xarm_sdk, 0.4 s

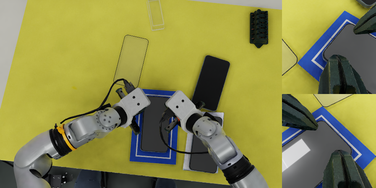R 308 -87 27, 48 58 -66, 77 -64 0, 0. L 309 -27 27, 44 -61 -66, -80 -60 1, 0. Camera 144 -25 976, 20 1 -98, 7 -100 0
right.set_servo_cartesian([308.2, -87.0, 27.1, -179.6, -49.0, 50.1])
right.set_gripper_position(0)
left.set_servo_cartesian([309.1, -26.8, 26.9, 178.9, -48.8, -52.3])
left.set_gripper_position(0)

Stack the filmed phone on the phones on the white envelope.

right.set_servo_cartesian([300.7, -78.8, 35.8, -181.7, -53.2, 33.9])
right.set_gripper_position(426)
left.set_servo_cartesian([361.4, 4.4, 36.1, 181.4, -53.0, -39.1])
left.set_gripper_position(6)
